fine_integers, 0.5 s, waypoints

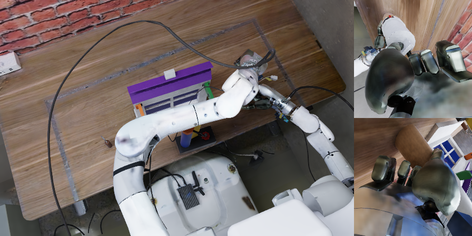R 442 -273 82, 28 94 -17, -96 29 0, 68, tips 37 -123 244, 36 -209 245, 32 -140 150, 53 -143 142, 67 -149 120. L 450 -271 275, 1 -1 -100, 75 -66 2, 9, tips -3 155 233, -4 176 232, 4 149 142, 22 153 132, 41 163 118. Camera 101 162 1357, 28 -12 -95, -39 -92 0
44171,-27338,8177,-10990,14699,9221,6799,3668,-12339,24387,3569,-20861,24477,3163,-14004,14986,5323,-14336,14237,6696,-14895,11957,44980,-27109,27527,28449,12962,83,922,-319,15535,23309,-365,17566,23195,409,14935,14232,2204,15318,13207,4071,16253,11831

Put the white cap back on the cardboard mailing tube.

44178,-27361,8191,-10940,14785,9119,2420,3672,-12334,24387,3573,-20851,24477,3158,-14010,14977,5322,-14337,14235,6695,-14895,11956,44846,-26966,25707,28681,12963,123,0,-321,15524,23315,-358,17540,23183,406,14940,14227,2207,15313,13213,4071,16253,11830
